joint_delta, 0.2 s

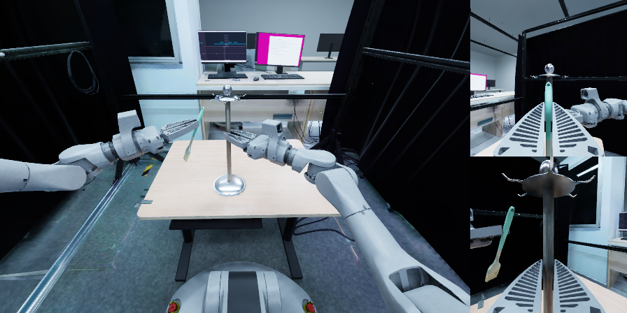R joints -55 -16 -13 -101 20 -21 35, 520 49 253, 62 79 0, 79 -62 0, 18. L joints -19 68 131 -82 -106 -46 -57, 468 163 316, 45 -88 15, -89 -46 0, 11. Base. Camera -121 26 568, 84 0 -54, 0 -100 0

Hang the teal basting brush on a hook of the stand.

R500500500500500501500482 L477511502487509518506489 B500500500
